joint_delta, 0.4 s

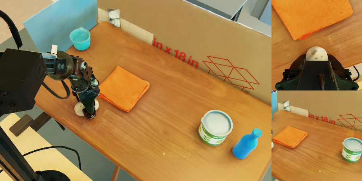R joints 27 3 46 0 39 52, 201 107 20, 2 2 -100, -41 -91 -2, 40. Camera 16 -184 564, 45 34 -83, 60 -80 0

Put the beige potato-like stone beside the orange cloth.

R493458486501559493460
